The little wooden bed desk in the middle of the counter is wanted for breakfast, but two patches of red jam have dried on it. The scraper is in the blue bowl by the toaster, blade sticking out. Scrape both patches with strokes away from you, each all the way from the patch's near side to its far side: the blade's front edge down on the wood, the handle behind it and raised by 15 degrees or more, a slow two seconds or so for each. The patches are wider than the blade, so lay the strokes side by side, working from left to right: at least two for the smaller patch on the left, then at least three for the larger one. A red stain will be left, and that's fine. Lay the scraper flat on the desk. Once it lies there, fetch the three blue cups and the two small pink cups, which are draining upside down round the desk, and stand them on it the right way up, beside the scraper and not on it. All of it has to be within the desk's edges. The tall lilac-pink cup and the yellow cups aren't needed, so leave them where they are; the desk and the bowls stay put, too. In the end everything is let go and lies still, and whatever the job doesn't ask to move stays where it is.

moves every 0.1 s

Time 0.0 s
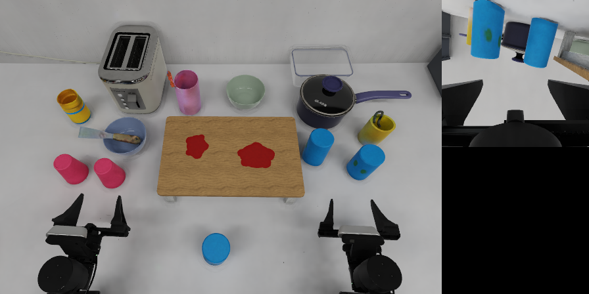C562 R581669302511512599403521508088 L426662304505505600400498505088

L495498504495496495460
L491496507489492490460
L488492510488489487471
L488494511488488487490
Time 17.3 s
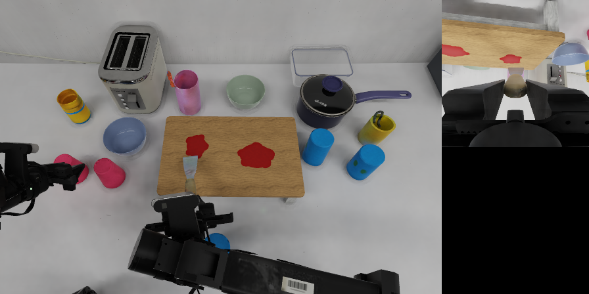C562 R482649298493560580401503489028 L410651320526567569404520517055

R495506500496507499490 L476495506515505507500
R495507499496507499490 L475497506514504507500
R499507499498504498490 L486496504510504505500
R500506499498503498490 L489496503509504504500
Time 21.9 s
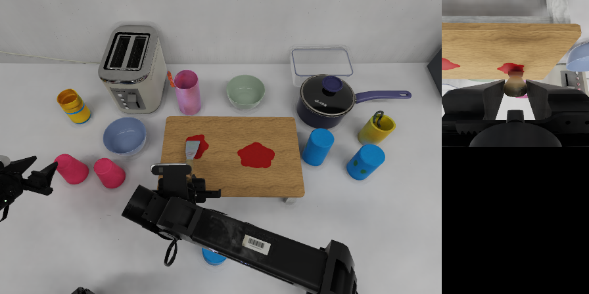C562 R478659315502565576400501502028 L393650322523550584403501526055

R496503510
R496502510
R496502510
R496502511
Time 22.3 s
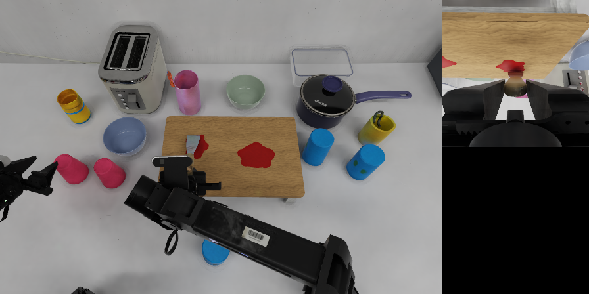C562 R478659320502565576400501502028 L393650322523550584403501526056

R496502511
R496502511
R496490508
R495477506
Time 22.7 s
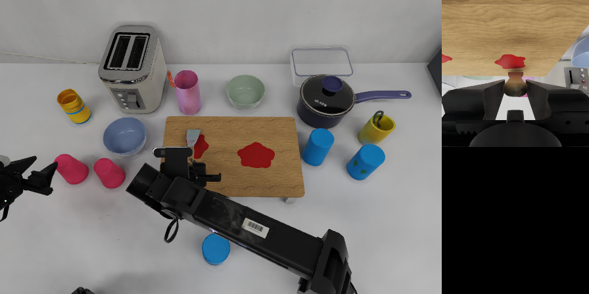C562 R478657324502565576400501502028 L393650322523550584403501526056

R497481502
R498495499
R499505498497498499490
R497503498
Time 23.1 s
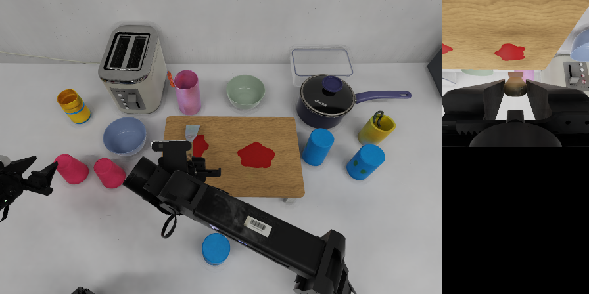C562 R478653325502565576400501502028 L393650322523550584403501526056

R497501498
R497501499
R498501500
hold
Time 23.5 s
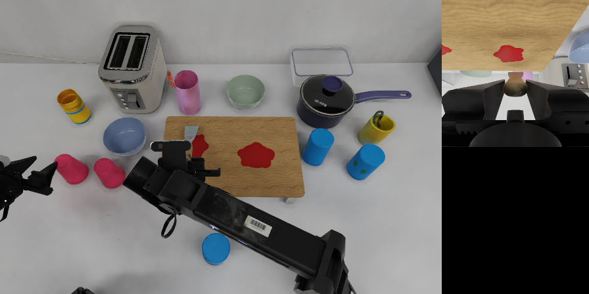C562 R478654324501566575400501501028 L393650322523550584403501526056

hold
hold
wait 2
R502499485
R504499470498500500490
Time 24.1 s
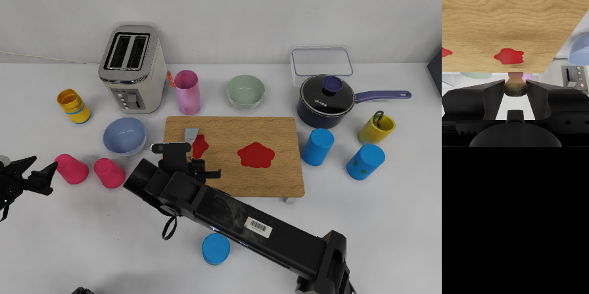C562 R478654323501567574400501500028 L393650322523550584403501526056

R505496464
R509494464498501501490
R513495465
R514495467499502500490
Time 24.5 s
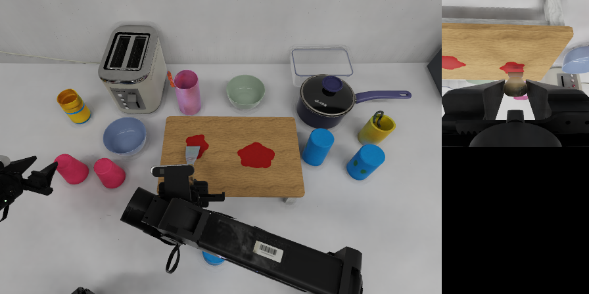C562 R480654308500570571400501499028 L393650322523550584403501526056

R515494466
R518494466499503500490
R517495471
R511504484
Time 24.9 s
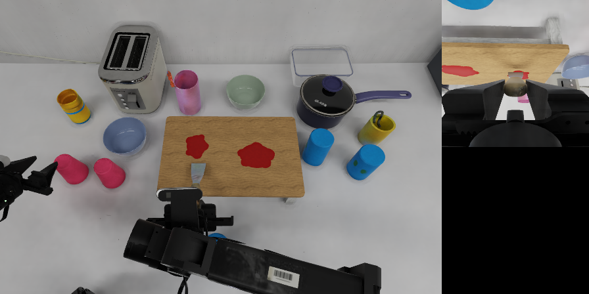C562 R485653296500572570400501500028 L393650322523550584403501526056

R507513494
R503515500
R501511502
R501506505
